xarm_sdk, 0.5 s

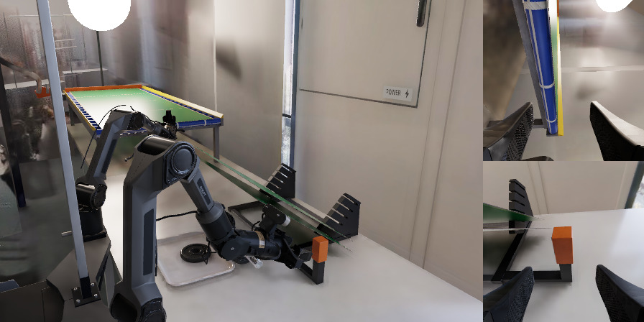R 414 -219 128, 93 6 -37, 4 -100 -6, 68. L 426 752 259, 39 92 2, 0 -3 100, 60. Camera -114 -886 610, 46 84 -29, 87 -48 0
right.set_servo_cartesian([414.3, -219.4, 127.5, -170.7, -67.9, -6.3])
right.set_gripper_position(581)
left.set_servo_cartesian([425.7, 752.0, 258.7, 88.7, -0.7, 156.8])
left.set_gripper_position(513)

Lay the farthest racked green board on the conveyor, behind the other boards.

right.set_servo_cartesian([414.3, -219.3, 127.6, -170.7, -67.9, -6.3])
right.set_gripper_position(595)
left.set_servo_cartesian([424.7, 751.9, 262.4, 88.2, -0.6, 157.0])
